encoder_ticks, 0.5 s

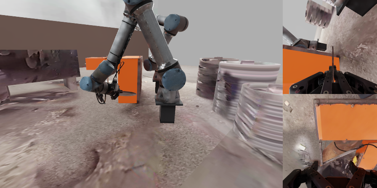R joints 44 -127 111 -94 -70 -42, 371 -384 562, 47 1 -88, 0 100 1, 88. L joints 89 -63 127 -107 -146 41, 326 227 169, -41 -83 -39, 0 43 -90, 6. Camera 128 1172 453, 5 -95 -30, -100 -5 0
2548,608,3305,983,1252,1570,88,3061,1328,3494,825,387,2513,6

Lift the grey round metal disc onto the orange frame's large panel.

2548,608,3305,983,1252,1570,88,3082,1279,3347,1254,394,2772,0
